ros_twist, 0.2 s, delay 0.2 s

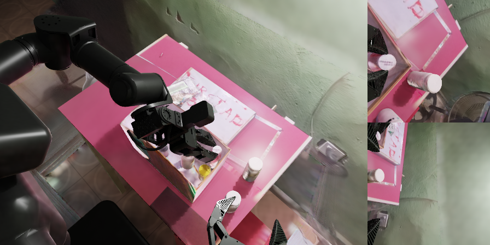R 377 -327 241, 92 28 -27, 28 -96 -4, 95. L 452 -139 114, 52 -39 -76, -62 -79 -1, 25. Camera 150 -336 876, 34 37 -86, 72 -70 -1

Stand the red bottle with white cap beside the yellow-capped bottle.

right_twist: {linear: {x: 0.000, y: 0.000, z: 0.000}, angular: {x: 0.00, y: 0.00, z: 0.00}}
right_gripper: {position: 0.095}
left_twist: {linear: {x: 0.001, y: 0.001, z: -0.002}, angular: {x: 0.00, y: 0.00, z: 0.00}}
left_gripper: {position: 0.000}
